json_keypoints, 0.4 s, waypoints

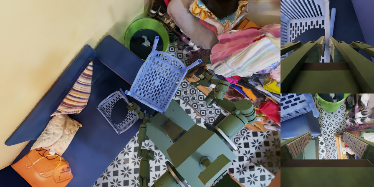R 312 -441 402, 27 -1 -96, 1 -100 2, 85. L 548 164 113, 47 12 -87, -4 -99 -15, 13. Camera 502 40 1640, 3 -3 -100, -66 -75 0
{"right": {"points": [279.0, -439.4, 517.6, 310.9, -388.2, 401.3, 312.2, -493.3, 402.9]}, "left": {"points": [491.8, 150.3, 218.3, 547.8, 148.0, 110.9, 549.0, 180.5, 115.9]}}

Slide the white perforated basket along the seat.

{"left": {"points": [489.8, 174.3, 220.7, 546.1, 178.4, 114.3, 546.8, 198.2, 117.4]}}
